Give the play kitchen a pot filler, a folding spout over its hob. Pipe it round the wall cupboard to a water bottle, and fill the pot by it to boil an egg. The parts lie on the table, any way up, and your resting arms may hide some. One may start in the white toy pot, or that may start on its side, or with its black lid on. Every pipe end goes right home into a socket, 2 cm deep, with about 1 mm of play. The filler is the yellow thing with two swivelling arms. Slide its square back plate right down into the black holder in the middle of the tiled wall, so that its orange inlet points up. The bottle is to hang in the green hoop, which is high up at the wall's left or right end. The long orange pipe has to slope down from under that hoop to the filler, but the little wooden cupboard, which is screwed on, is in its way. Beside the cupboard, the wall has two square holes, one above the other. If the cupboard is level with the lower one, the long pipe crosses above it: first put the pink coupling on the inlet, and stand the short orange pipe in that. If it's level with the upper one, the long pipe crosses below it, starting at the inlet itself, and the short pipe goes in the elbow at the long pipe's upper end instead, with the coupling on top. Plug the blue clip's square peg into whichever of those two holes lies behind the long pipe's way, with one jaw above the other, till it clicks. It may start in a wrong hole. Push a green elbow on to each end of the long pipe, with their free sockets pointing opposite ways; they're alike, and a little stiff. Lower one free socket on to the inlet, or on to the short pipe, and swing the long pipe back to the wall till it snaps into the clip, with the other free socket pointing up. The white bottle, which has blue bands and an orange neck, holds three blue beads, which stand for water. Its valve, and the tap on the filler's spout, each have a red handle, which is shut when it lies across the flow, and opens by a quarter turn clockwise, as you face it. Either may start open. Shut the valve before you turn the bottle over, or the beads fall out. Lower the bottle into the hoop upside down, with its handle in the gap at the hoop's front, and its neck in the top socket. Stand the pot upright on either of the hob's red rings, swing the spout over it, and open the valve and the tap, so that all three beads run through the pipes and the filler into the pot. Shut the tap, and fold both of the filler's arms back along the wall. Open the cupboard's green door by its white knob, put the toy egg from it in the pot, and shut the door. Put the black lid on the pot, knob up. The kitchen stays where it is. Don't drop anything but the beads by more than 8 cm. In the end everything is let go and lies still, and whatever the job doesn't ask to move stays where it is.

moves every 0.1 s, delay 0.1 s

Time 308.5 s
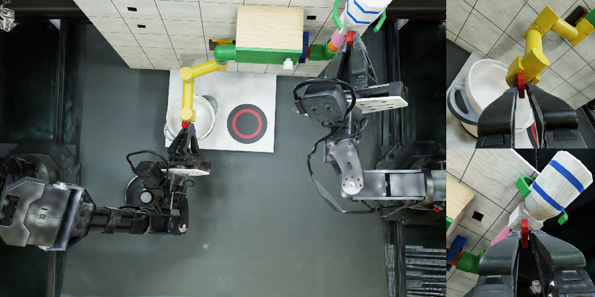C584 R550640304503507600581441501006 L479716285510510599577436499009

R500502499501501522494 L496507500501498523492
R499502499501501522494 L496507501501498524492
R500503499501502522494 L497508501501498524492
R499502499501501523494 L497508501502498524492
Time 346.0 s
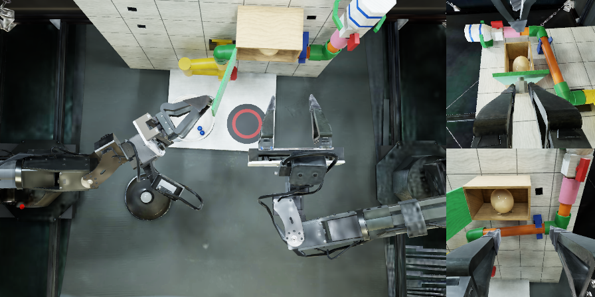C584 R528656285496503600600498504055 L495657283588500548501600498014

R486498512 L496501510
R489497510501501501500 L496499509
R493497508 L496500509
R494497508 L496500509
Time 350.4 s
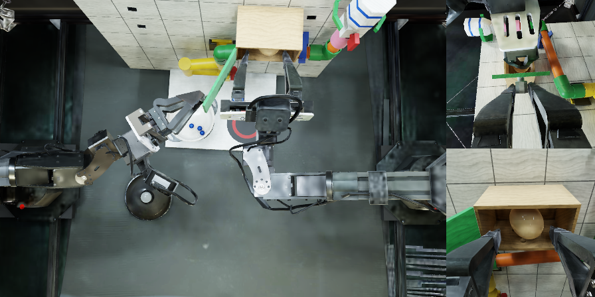C584 R519656304498501600600498502055 L492657286587500549501600498014

R505495513 L497499505
R505495512 L497501505
R505495510501501500500 L497500506
R505494510 L497500505
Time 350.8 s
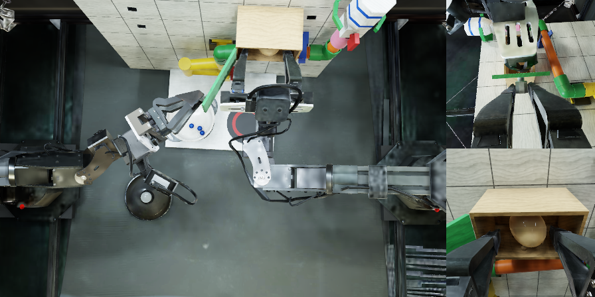C584 R519656308498501600600498502055 L492657286587500549501600498014

R504495508 L497500506
R504496508 L498501506
R503496508 L498499505
R503496507 L497500505
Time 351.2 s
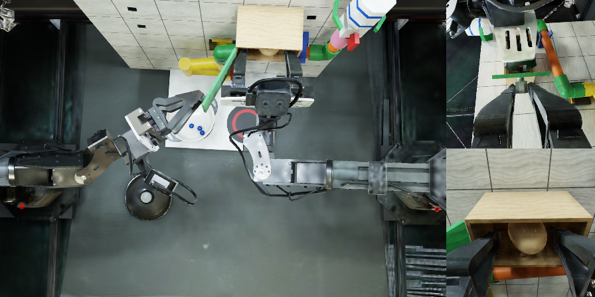C584 R520656310499501600600498501055 L492657286587500549501600498014

R504495506 L497500505
R503496504 L497500505
R503496503 L498500505
R503497503500501500460 L497500505
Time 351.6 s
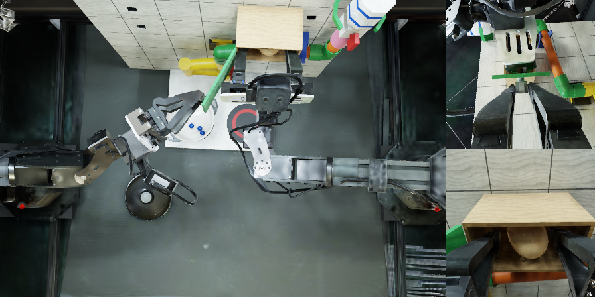C584 R520656311499501600600498501049 L492657286587500549501600498014

R503497502500501500460 L498500505
R503496503500501501460 L498501505
R503496502500501501460 L497501506
R502497502500501500460 L498500504
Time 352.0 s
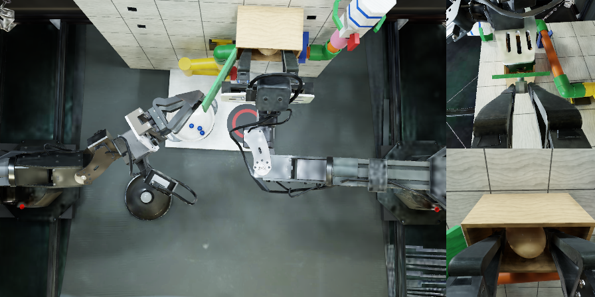C584 R520656311499501600600497501041 L492657286587500549501600498014

R502496502500501501460 L497500505
R503496502 L497499506
R502497502 L498500505
R502497502 L497499505
R502496502 L497500505
R502496502 L498500505
R503497502 L498501505
R502498502 L498501504
R502497502 L497500506
R502498502 L497499505
R502498502 L497499505
R502498502 L498500505
R502498502 L498499505
R503497502 L498500505
R502498502 L498500505
R501498501 L497500505
R501498501 L498500505
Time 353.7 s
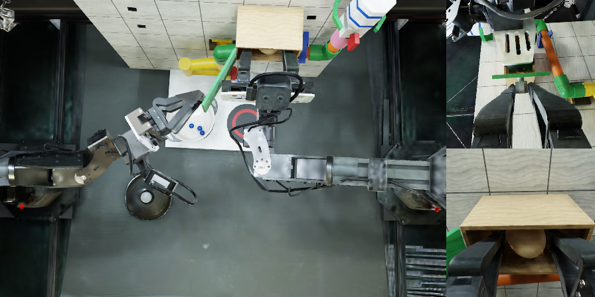C584 R520655311500501600600498500041 L492657286587500549501600498014

R501497501 L497500505
R502497501 L497500505
R502498501 L498500505
R501498500 L498500505
R501498500 L498500505
L498500505
R501498500 L498500505
R501498500 L498501505
R501498500 L498500505
R501498500 L498499505
R501497500 L497500505
R500495498 L498500505
R501495497 L498501505
R501495492 L498500505
R500495487 L498501505
R499496479 L498500505
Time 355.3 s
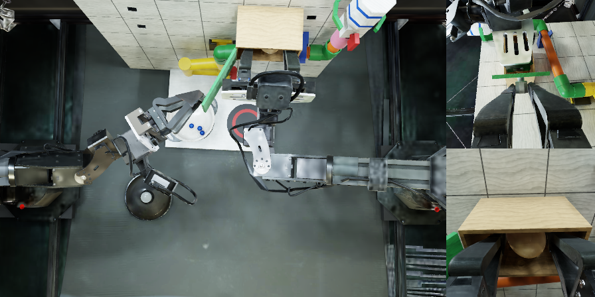C584 R521655310501500600600498499041 L492657286587500549501600498014

R497497473 L498500505
R497497468 L498500505
R497497464 L498501505
R501503463498498500490 L498500505
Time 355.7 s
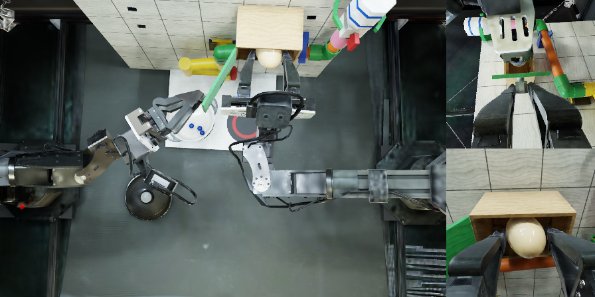C584 R521654302501500600600498499041 L492657286587500549501600498014

R503509461497497500490 L497500505
R508520466494495500490 L498500505
R514529473493494500490 L497499505
R515527481493495500490 L498501505
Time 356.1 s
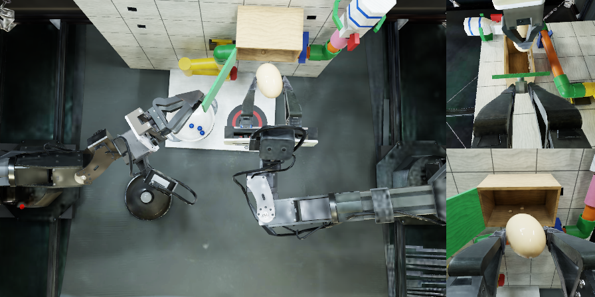C584 R522660291497506600600498503041 L492657286587500549501600498014

R515531486493495500490 L501500503
R515534488492494500490 L504500501
R515539489491494499490 L507501499
R514540492491493499490 L514500496500497499500
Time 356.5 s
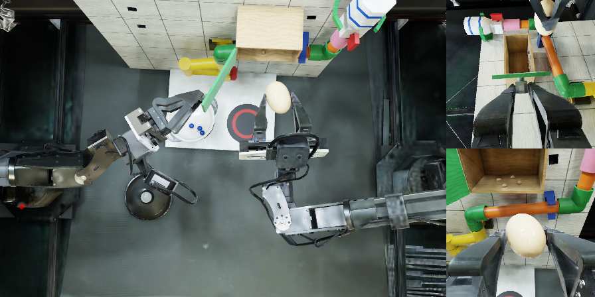C584 R527671287492516598600498508041 L492657286587499550502600498014

R514542495490493499490 L520499493500497499500
R513542496490493498490 L524499492499497499500
R512543498490493498490 L526499494499496499500
R512544500490493498490 L527499496499496499500
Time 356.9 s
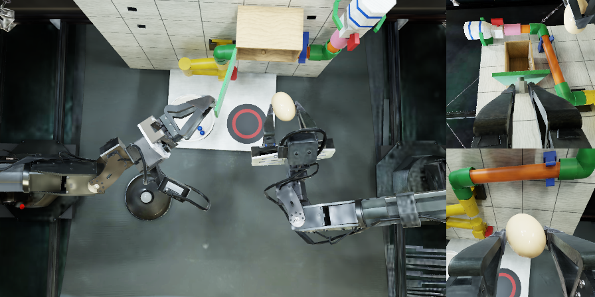C584 R531685287485527595599498516041 L498657283585499553502600499014

R512544503490493498490 L527499497499496499500
R512544505490494497490 L529500499499497499500
R512544506490494497490 L531499502500496499500
R510536505492496498490 L526499503500497499500
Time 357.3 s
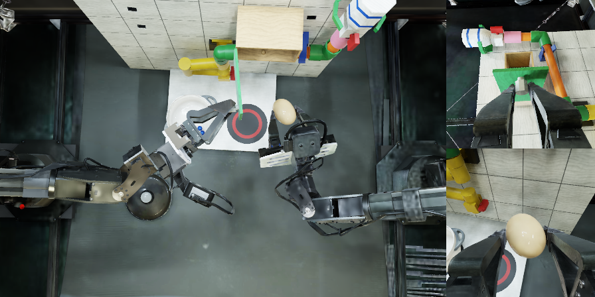C584 R534700288478539590597499524041 L507657282583499556502600498014

R509529504494497498490 L528498506500497499500
R507524503496497498490 L531498509500496499500
R506517502498498498490 L534498514500496499500
R506512501 L533498519499496499500
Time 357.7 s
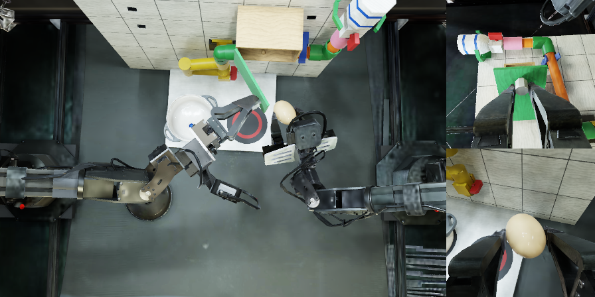C584 R535707289475544586596501528041 L518657286580499560503600499014

R506507501 L529498521500496499500
R506507501 L524497520500497499500
R505506500 L518497516
R505506500 L514496513500499499500
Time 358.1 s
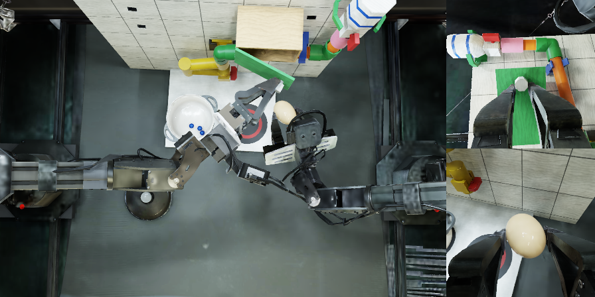C584 R535707289475544586596501528041 L524657293577499564503600499014

R505505500 L512497511
R505506500 L510496509500499499500
R505506500 L509496506
R505506500 L508496505
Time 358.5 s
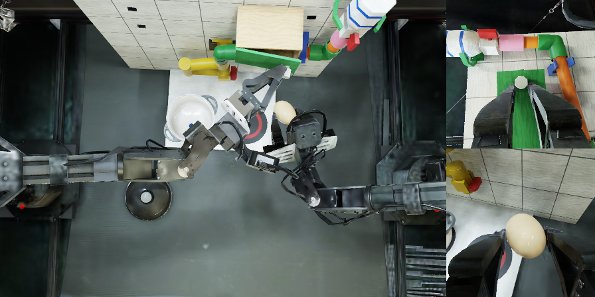C584 R535707289475544586596501528041 L526657298575499566503600498014

R505505501 L508497504
R505505501 L507496503
R505505501 L507496502500501499500
R505505500 L507496502
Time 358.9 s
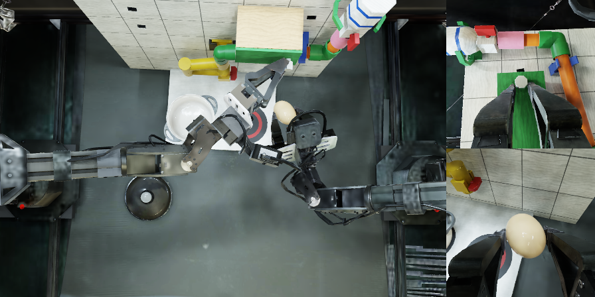C584 R535707289475544586596501528041 L527657299575499566503600498014

R505505501 L507496501
R505506501 L506496502
R504505500 L505495502
R505505501 L506497501
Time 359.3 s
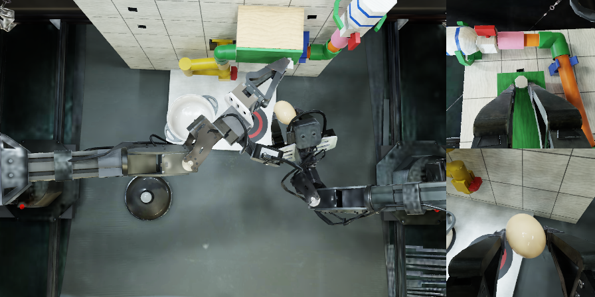C584 R535707289475544586596500528041 L527657299575499566503600498014

R505505501 L506496501
R505505501 L506497502
R505505501 L506496501
R505505501 L505497501
R504505500 L505497501
R505505501 L506496501
R505506501 L506496501
R505505500 L505495501
R505506500 L505497501
R505505501 L505497501
R505505501 L505495501
R505506501 L505497501
R505506501 L505496501
R505505501 L505497502
R505506501 L505497501
R505505500 L506495501
R505506500 L505496501
R505505500 L506497501
R505505500 L505496501
R506505501 L505497501
R505505501 L505497501
R505506501 L504496501501501499537
R505506501 L503498501501501499537
R505505500 L500500500500500499526
R504505500 L498503500499500500507
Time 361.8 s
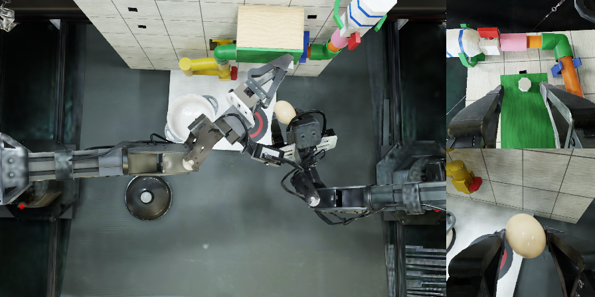C584 R535707289475544586596500528041 L528656299576498565503600499049

R505505501 L497504500
R505505501 L497504501
R505505501 L496503500
R505506501 L495502497
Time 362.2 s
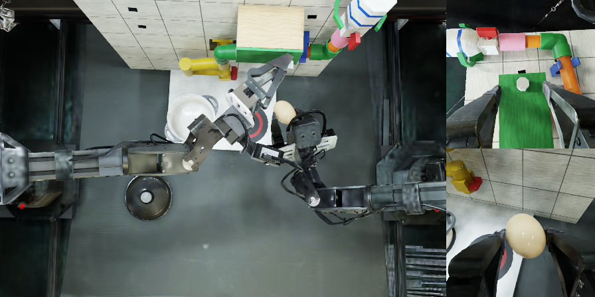C584 R535707289475544586596500528041 L527657299575499566503600499049

R505506501 L488501491
R504505500 L482499486
R504505500 L475498477495500498500
R504505500 L471500468492501498500
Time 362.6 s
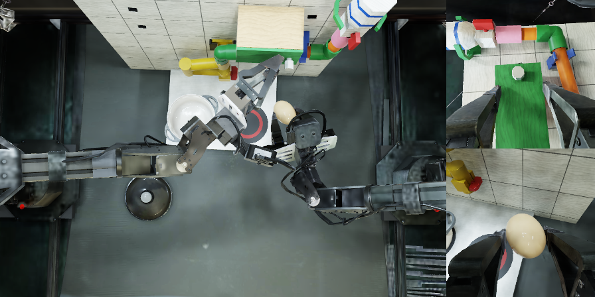C584 R535707289475544586596500528041 L522658298574500568503600498049

R504505500 L477501468492502498500
R505505501 L476503469490502498500
R505505501 L472506471487500498500
R505505501 L471506471486500498500
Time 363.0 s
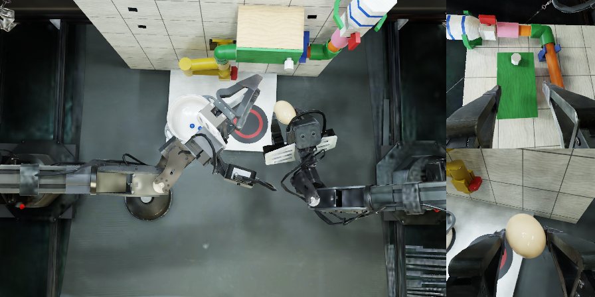C584 R535707289475544586596500528041 L511658288573507568506599484049

R505505501 L470507467484500497500
R505505501 L469511467483500498500
R505505500 L472510472485500498500
R505505500 L473512471484499498500
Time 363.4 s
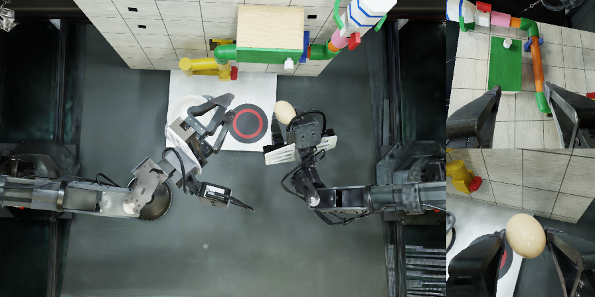C584 R535707289475544586596500528041 L502660280573515567509594468049

R505505501 L471515472482498498500
R505505500 L476512476486499499500
R505505501 L476514474485499498500
R505505501 L473517474482497498500
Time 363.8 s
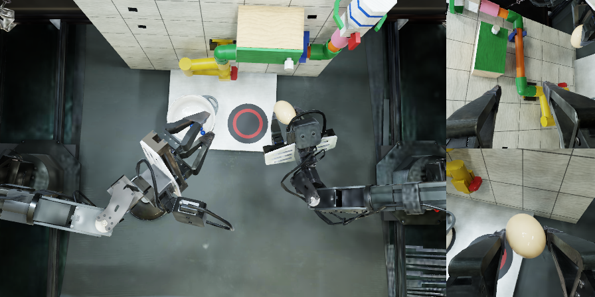C584 R535707289475544586596500528041 L493662273570526566513587452049

R505505501 L479514479486498499500
R505505501 L479516478486497499500
R505505500 L476521477483495499500
R505505501 L482517481487497499500
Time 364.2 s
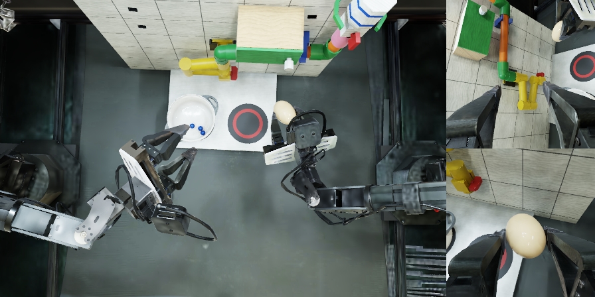C584 R535707289475544586596500528041 L484667267567537565520575437049

R500504501498499498490 L482520479487497499500
R494503501496498497490 L478524479484495499500
R481498502493497497490 L474529477481493499500
R470494502490496497490 L474531476481493499500
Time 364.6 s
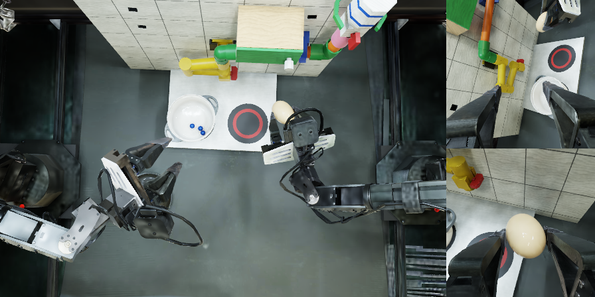C584 R532707290474548584595499530041 L476673261563547561527561425049

R463493502488496497490 L477532478483493500500
R460494501487495497490 L479531480485493500500
R465496501488496497490 L483527484488495501500
R464497501488495497490 L484528484488495501500
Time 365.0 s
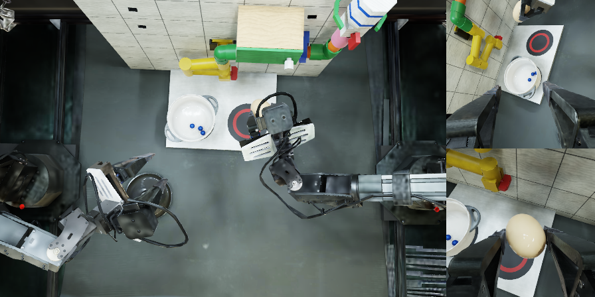C584 R519704290471560574593499537041 L468682256558559557537544418049

R461499501487495497490 L483531484488494501500
R464499501488496497490 L485530485489494501500
R463501501488496497490 L484532485489494501500
R461503500487495497490 L484535484488493501500
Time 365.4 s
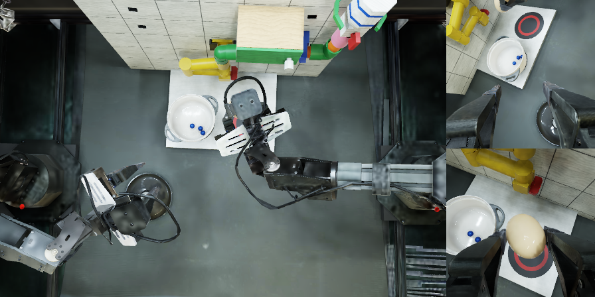C584 R506703291471571564591499542041 L463690252552567553546530416049

R464503500488496497490 L485533485490494501500
R464505500488496497490 L485536485490494502500
R462506501489496497490 L484540484489493503500
R464506500489496497490 L485539485490493503500
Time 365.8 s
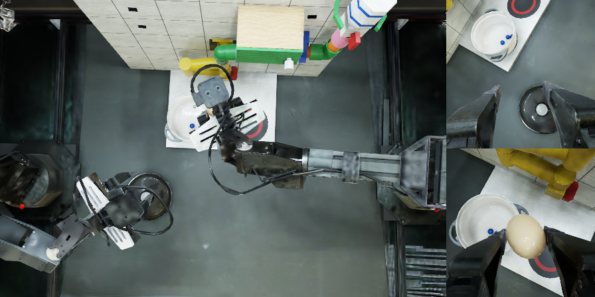C584 R493705292472581552588500548041 L457700248547574547556517419049

R469506500490497498490 L485541485491493503500
R472506500491497498490 L484543484491493503500
R474505500492497499490 L483544485492493503500
R483502500495498500490 L489531489495497503500
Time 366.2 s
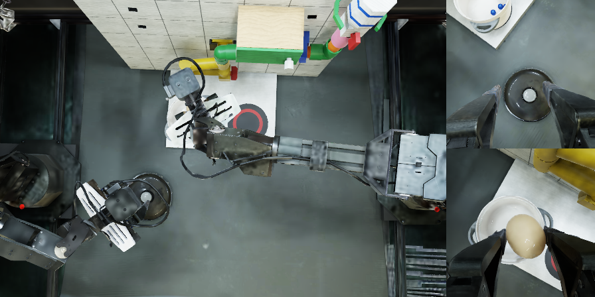C584 R483709292474587542586501552041 L453712243542581542565506424049

R488499500497499501490 L490528491497498503500
R491499499498499500490 L489528491497497503500
R492499499 L489528492496497503500
R493498500498499501490 L490525492497498503500
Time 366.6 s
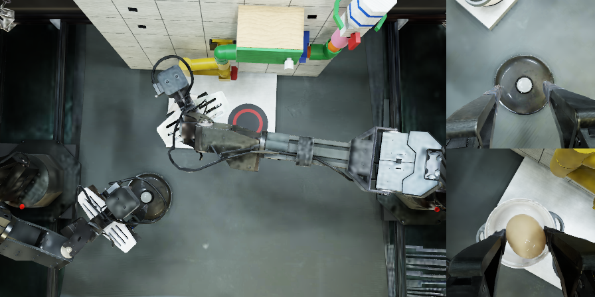C584 R480710293474589539585502552041 L450720240538584539570501428049

R494497500 L491522494498498503500
R495496500 L491519496499499503500
R497496500 L492516496500500503500
R497494500 L492515497500501503500
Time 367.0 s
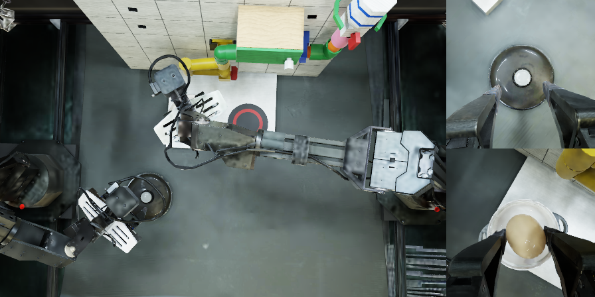C584 R479711293474589538585502553041 L449724239537585537573499431049

R497496499 L493515496500501503500
R497495499 L493516497500500503500
R497494501 L493515497
R498495499 L493513498501500503500
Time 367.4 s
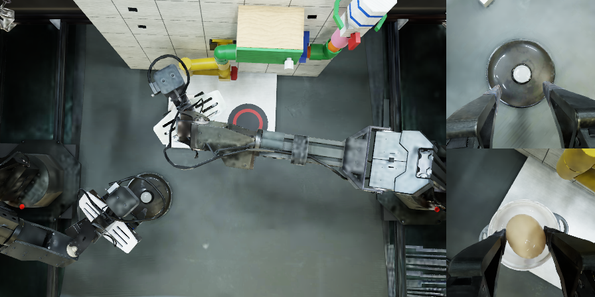C584 R479711293474589538585502553041 L448726238535586536574498432049

R498495499 L493511499
R498494499 L494509499
R498495499 L494508500501502502500
R498495499 L495508500501502502500
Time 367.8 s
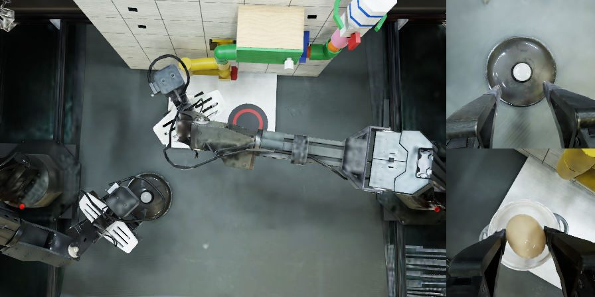C584 R479711293474589538585502553041 L448727238535587536574498433049

R498495499 L495507500501502502500
R498496499 L495506500502502502500
R498495500 L495506500502502502500
R499496500 L496506500502502502500
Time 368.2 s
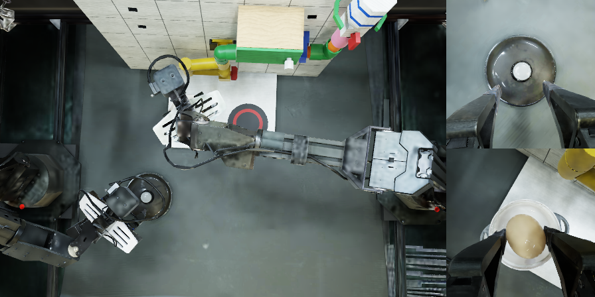C584 R478711293474589538585503553041 L448727238535587536574498433049

R500496500 L495507501502502502500
R500496500 L495506500502502502500
R500497500 L496506500502502502500
R500496500 L496506500502502502500
R500496500 L496506500502502502500
R500496500 L495506500502502502500
R500496500 L496506500502502502500
R500496499 L496506500502502502500
R500496500 L496506500502502502500
R500496500 L496506500
R500497500 L496506499502502502500
R500496500 L496506499502502502500
R500496500 L496507499501502502500
R500496500 L496506499501502502500
R500497500 L496506499501502502500
R500496500 L496506500502502502500
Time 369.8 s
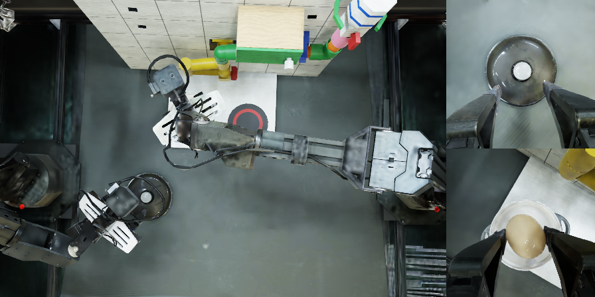C584 R478710293473589537585503553041 L448727238535587536574498433049

R501497501 L496506500502502502500
R500500500 L497508501501502502500
R500505501 L498511502501502503500
R501515502 L501517505500502504500
R503525501 L502522508500501505500
R503532501 L503523509500501505500
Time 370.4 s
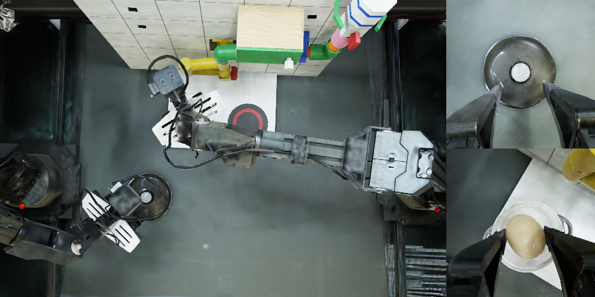C584 R478712293471588537584505554041 L449730238534588534574497433049

R504536501 L502523509500502505500
R504537501 L501520508500502505500
R504536502499500497490 L500518507500502505500
R505531502499500497490 L498515505501502504500
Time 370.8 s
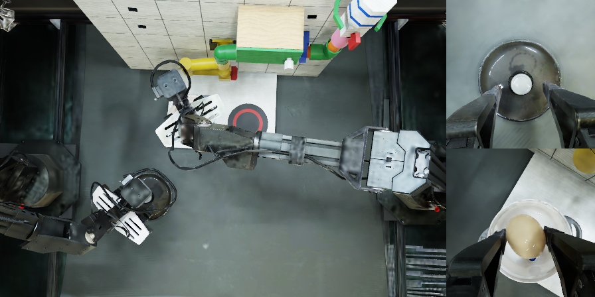C584 R477720293470588537584505554041 L452735241531590532574498433049

R505528501499501497490 L498513503501502503500
R505524500499501497490 L496510502501502503500
R505521500500501497490 L496508501501502503500
R506519501500501497490 L495507502501501503494
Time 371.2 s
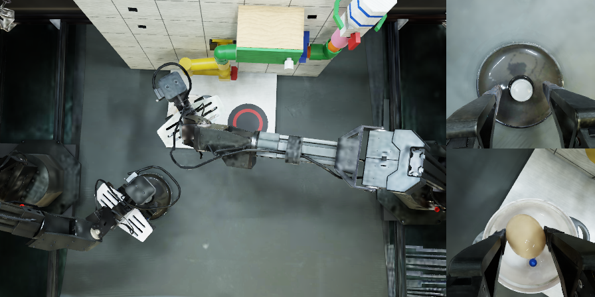C584 R477724293470588537584505554041 L452736241531590531574498433049

R505516499500500497490 L494507501501501503494
R505515500499501497514 L495507500501502502488
R505515499499500497513 L495507501502502502488
R505513500499501497511 L495507501502502503488
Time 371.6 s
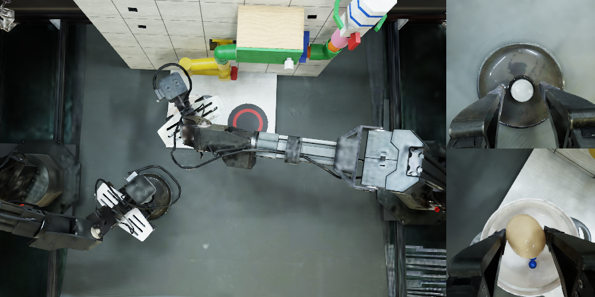C584 R477725293471588537584505554052 L453736241531590531574498433036

R505513500499501497500 L494507501501501503488
R505513500500501497500 L495507500501501503488
R505513500 L495506500501501502488
R505512500 L495506500501502502488
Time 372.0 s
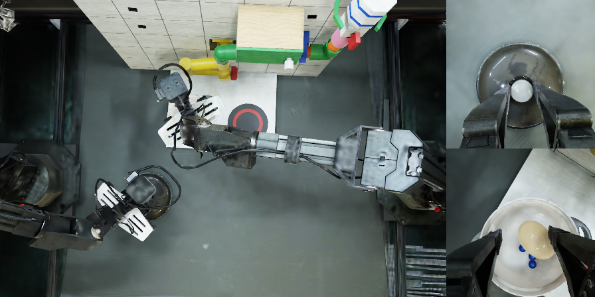C584 R477725293471588538584505554052 L452736241530590531574498433026

R504512499 L495506500501502502494
R504512499 L495506500501502502494
R504513499 L495506501501501502494
R504513498 L495506501501501502504
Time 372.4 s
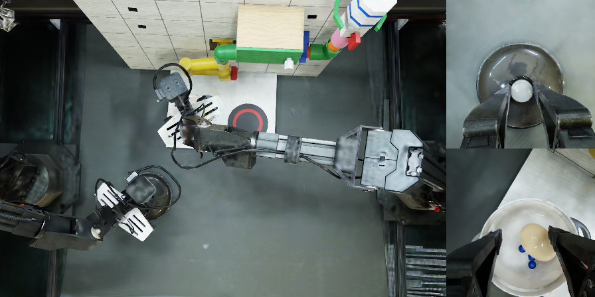C584 R477725293471588538584505554052 L452736241530590531574498433026

R504514498499500497500 L495506501501502502500
R504512499 L495506500501502502500
R505509499 L495506500501501502500
R505506498 L495506500501501502500
R505498497 L495506500501502502500
R505491497 L495506501501502502500
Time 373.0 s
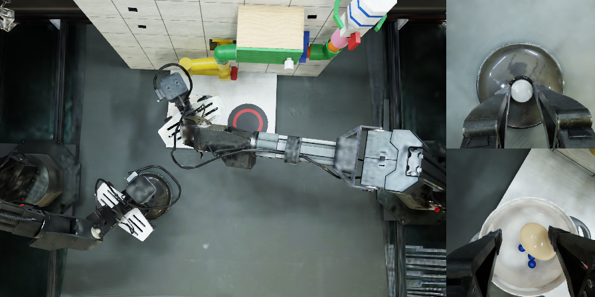C584 R478725293472589537585504553052 L452736241530590531574498433026

R505479497 L495506500501502502500
R502470496 L495506501501501502500
R501475496 L495506501502501502500
R501479497 L495506501501502502500
